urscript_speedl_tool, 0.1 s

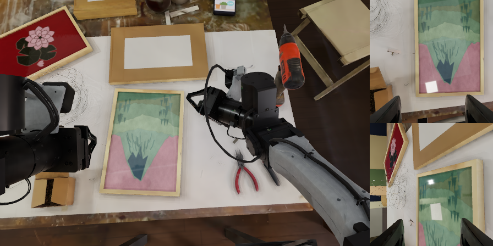R 32 563 263, -70 50 51, 58 82 -1, 50. L -198 422 117, 8 91 41, 100 -7 -3, 59. Camera 702, 0 94 34, 100 0 0

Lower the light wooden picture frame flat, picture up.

speedl(in_tool([0.000, 0.000, 0.000, 0.01, 0.00, -0.02]), a=5) # right
rq_move(124) # right
speedl(in_tool([0.000, 0.000, 0.000, 0.00, 0.00, 0.00]), a=5) # left
rq_move(101) # left
